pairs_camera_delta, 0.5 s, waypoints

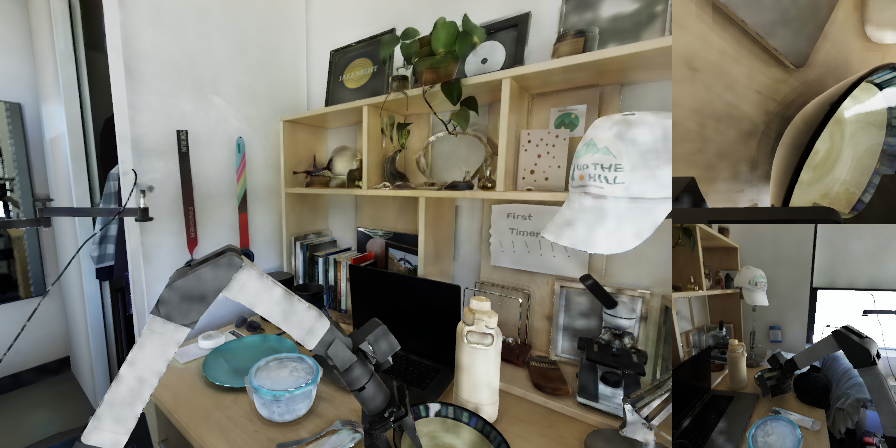R 126 406 559, 59 81 6, 80 -58 -14, 47. Camera 517, -1 -99 -13

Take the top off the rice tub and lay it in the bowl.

position x=-71 y=-79 z=-9 rotation rx=-0.3 ry=-4.1 rz=-3.2 grip=-1
